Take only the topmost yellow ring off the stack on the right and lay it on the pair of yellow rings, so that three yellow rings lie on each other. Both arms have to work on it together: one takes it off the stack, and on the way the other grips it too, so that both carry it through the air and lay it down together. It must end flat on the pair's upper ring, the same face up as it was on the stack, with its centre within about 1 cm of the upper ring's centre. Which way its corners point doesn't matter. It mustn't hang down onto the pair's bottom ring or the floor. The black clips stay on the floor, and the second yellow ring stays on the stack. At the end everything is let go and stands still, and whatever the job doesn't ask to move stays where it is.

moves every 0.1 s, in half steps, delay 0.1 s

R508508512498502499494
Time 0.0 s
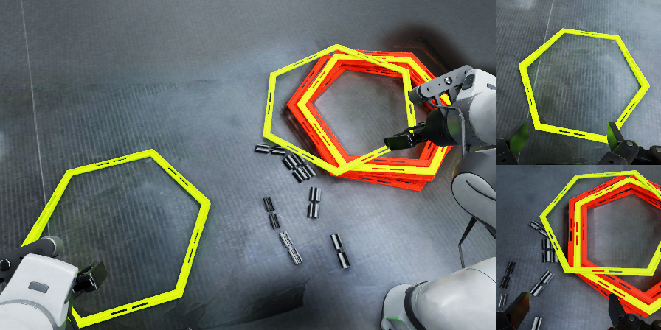C563 R584666355480589542590500544088e634618213 L419661276479587545590500544088e499618147

R514516523496506498494
R529530545493510497489
R542540565492514494494
R549542575490516494500
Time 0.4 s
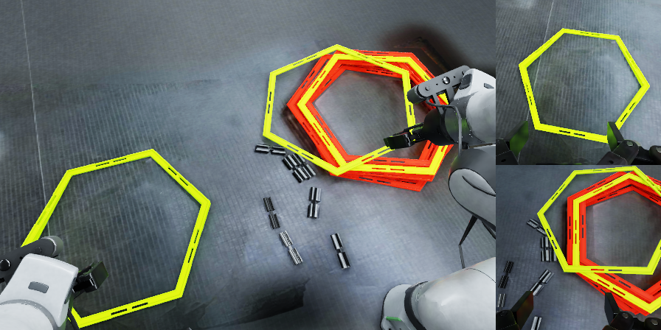C563 R585669357481590540591500542078e633615216 L419661276479587545590500544088e499618147

R552544582489518491495
R553544587487518490495
R556546590487518490500
R542532572490514492500
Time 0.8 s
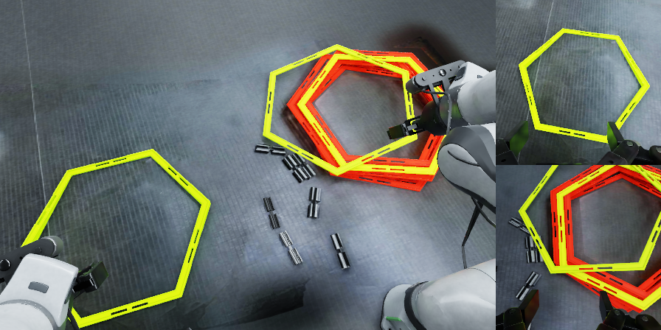C563 R592676366486592536594500535071e628606225 L419661276479587545590500544088e499618147

R544532572490514492494
R545534575490516492494
R552538582490518492495
R543528568494514493500
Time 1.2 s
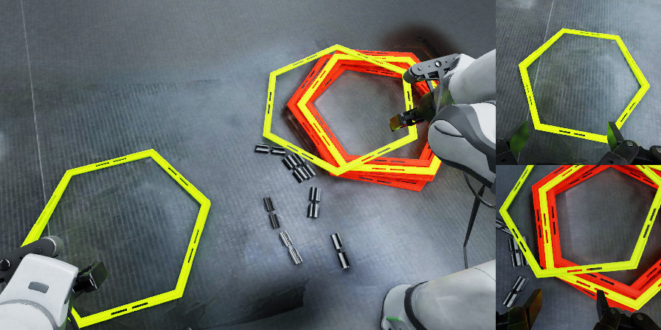C563 R598683375491595531596500528065e622597239 L419661276479587545590500544088e499618147

R544532570493514491494
R546534576493516491494
R552540582491518490495
R543530568492514492500
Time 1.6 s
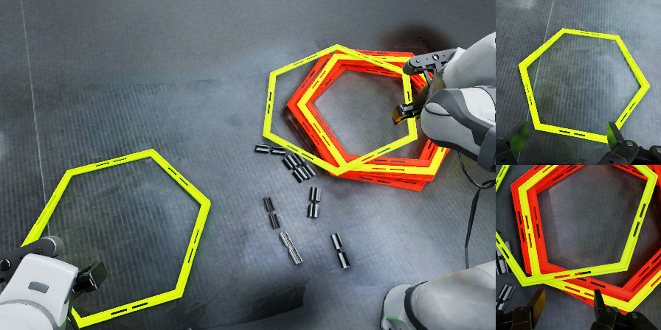C563 R603689383496596527598498522058e619593251 L419661276479587545590500544088e499618147

R544534570492514492494
R546536576490514492494
R552540584490516492494
R541530569492514492500
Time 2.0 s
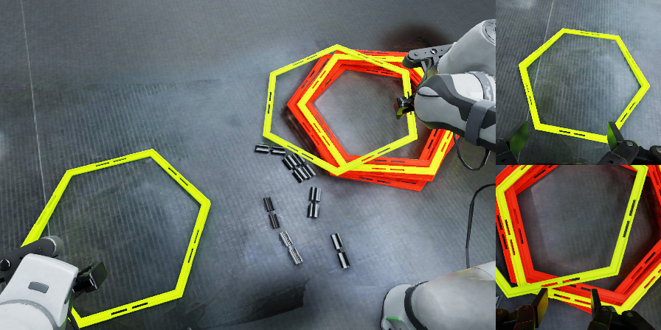C563 R607694390499598522599497517052e616591263 L419661276479587545590500544088e499618147

R544534572492514492494
R545536575492516492494
R550540582490518492500
R540530564492514492500
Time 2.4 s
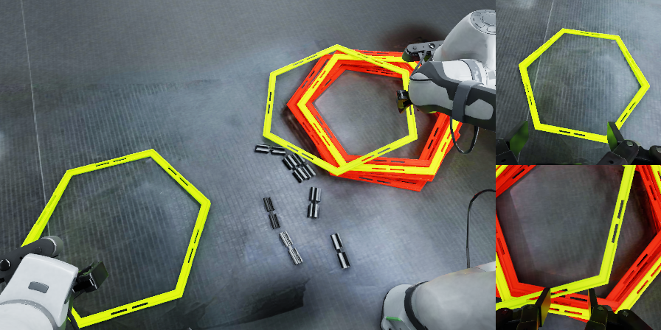C563 R614700400504598517599494509046e613591278 L419661276479587545590500544088e499618147

R541534567490514492500
R541536569490514494500
R546540576488518493500
R538530559489514495500
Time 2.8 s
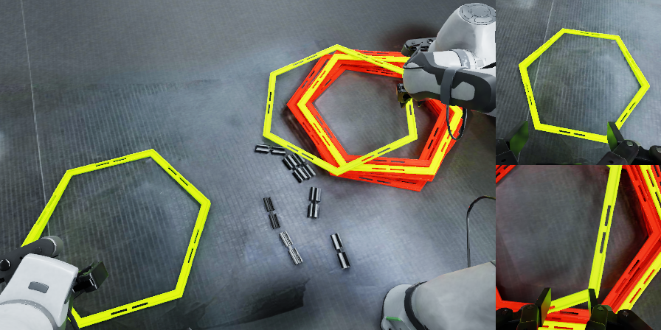C563 R618706408508599514600491505046e610592289 L419661276479587545590500544088e499618147

R539534562489516495500
R540536566487516495500
R541536569487518495500
R534530560488514497500
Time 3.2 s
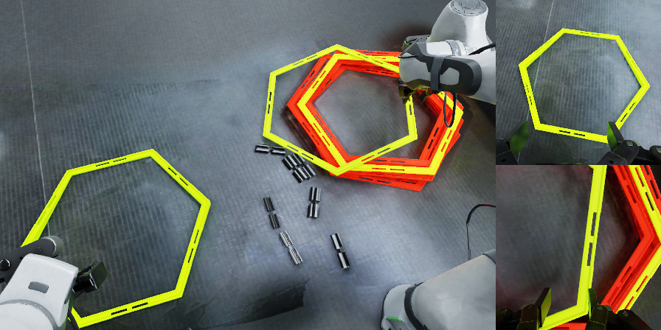C563 R625712417513599507599488498046e608597303 L419661276479587545590500544088e499618147

R529528555490514498500
R525524549492512499500
R523518544492512499500
R521514539492510499500
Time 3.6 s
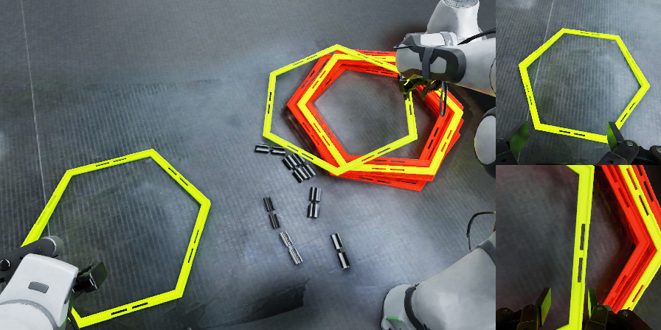C563 R629717423515599503599486494046e607602312 L419661276479587545590500544088e499618147

R517510533494510500500
R514508528496508500500
R512506524496508500500
R511504520496508500500
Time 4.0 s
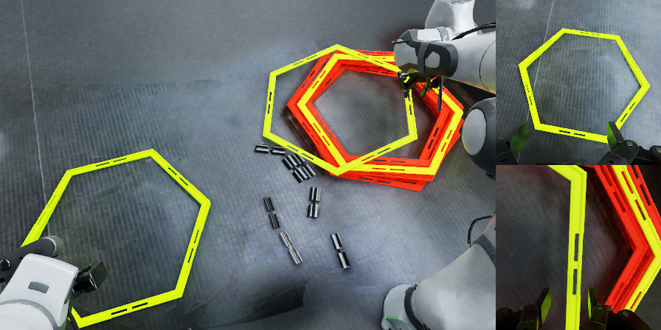C563 R631720427516599500598484492046e607606318 L419661276479587545590500544088e499618147

R511504520496508500500
R511504520496508500500
R509500515497506501500
R504498510497506501500
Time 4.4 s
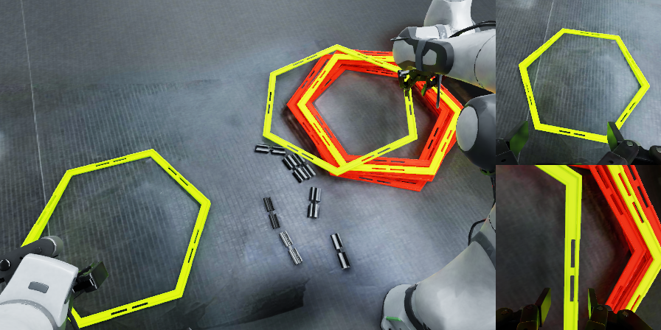C563 R632721429516599499598484490046e606608320 L419661276479587545590500544088e499618147

R502496505
R501494503
R501492503
R501492503
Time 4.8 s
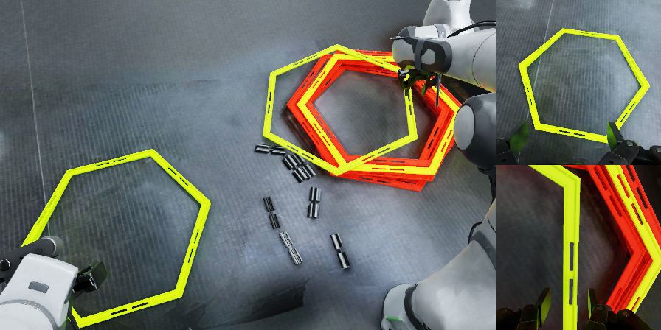C563 R632721430517599499598483490046e606609321 L419661276479587545590500544088e499618147

R500492500
R500494500
R500494500
R500494500
R500494500
R500494500
R502494501
R501496503
hold
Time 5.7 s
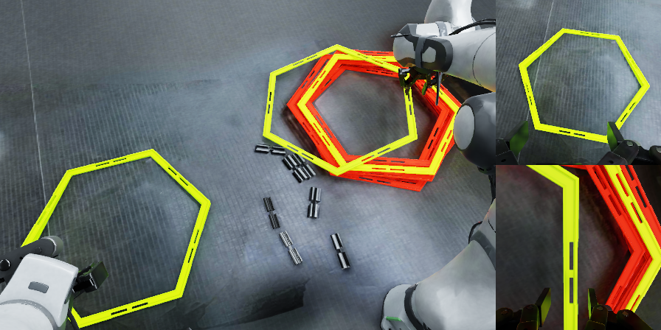C563 R633720430516599498598484488046e606609322 L419661276479587545590500544088e499618147

hold
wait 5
R502524501
R506548502499500502500
R507570503
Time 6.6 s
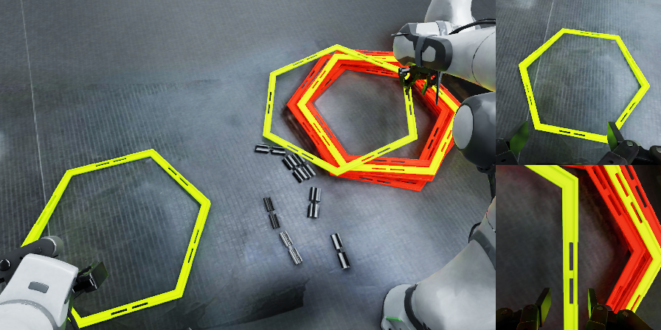C563 R633722430516599496598484488046e606610323 L419661276479587545590500544088e499618147

R510584506503498503500
R511578511
R508568508506496502500
R504546506504494502495
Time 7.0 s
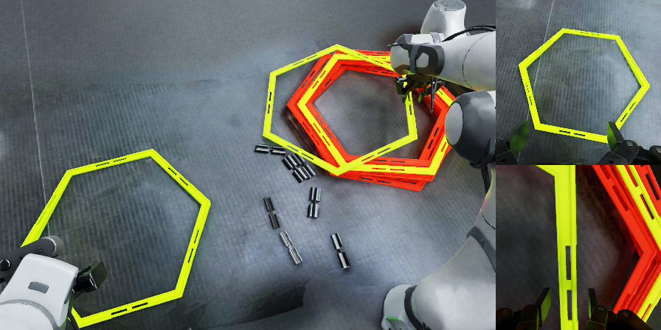C563 R635734430515599495598484486046e606614327 L419661276479587545590500544088e499618147

R498530504504494502495
R496514505506492502490
R495506507506492502494
R495502507505494504495
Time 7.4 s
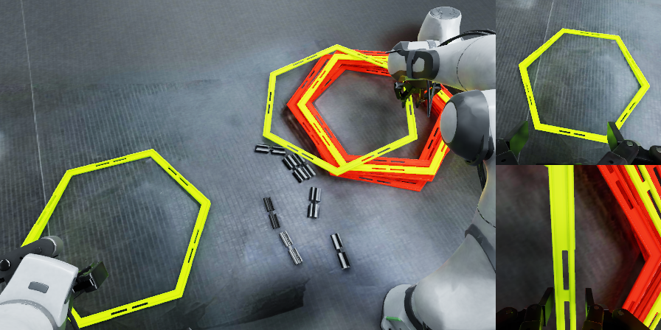C563 R635737430516599495598484486035e606615329 L419661276479587545590500544088e499618147

R494502504505494504500
R494502504505494504500
R496502505506492502500
R496502505504492502500
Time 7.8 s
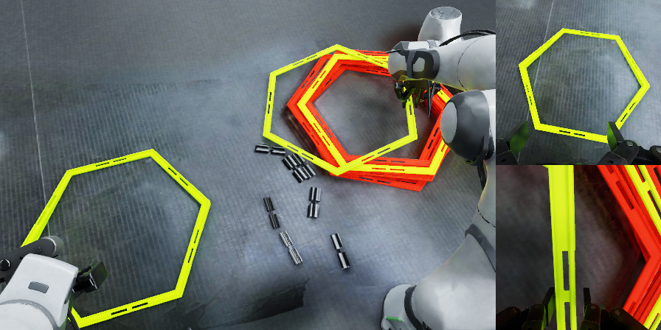C563 R635737430515599495598484486035e606615329 L419661276479587545590500544088e499618147

R494502504504492502500
R495502502504492502500
R497502503504492502500
R497502503504494502466
R497502503504494502466
R497502503504494502468
R497502503504494502476
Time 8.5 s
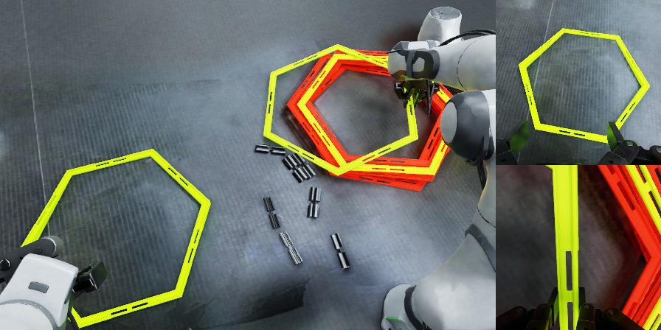C563 R635737430515599495598484486024e607615329 L419661276479587545590500544088e499618147

R497502503504494502476
R497502503504494502476
R499502502504494502490
hold
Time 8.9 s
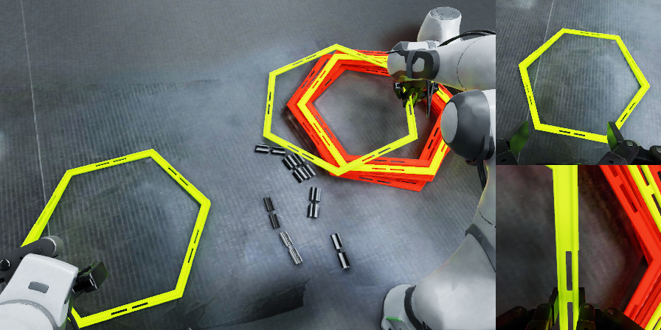C563 R634738431515599497598485488024e607615329 L419661276479587545590500544088e499618147

R502498496
R502496496
R500486496501500503490 L501504509498502499495
R500474496501500507490 L499508519498504499495
